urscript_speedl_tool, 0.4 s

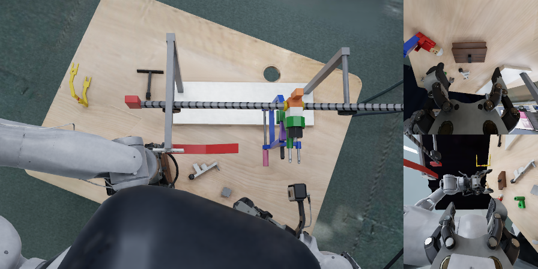R 82 917 -16, -81 2 58, 2 100 -1, 76. L -106 1033 78, 17 98 4, -20 0 98, 101. Camera 1092, 0 99 16, 100 0 0

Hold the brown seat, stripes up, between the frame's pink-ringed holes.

speedl(in_tool([-0.029, 0.015, 0.019, 0.23, 0.04, 0.64]), a=5) # right
rq_move(95) # right
speedl(in_tool([0.000, 0.000, 0.000, 0.00, 0.00, 0.00]), a=5) # left
rq_move(39) # left
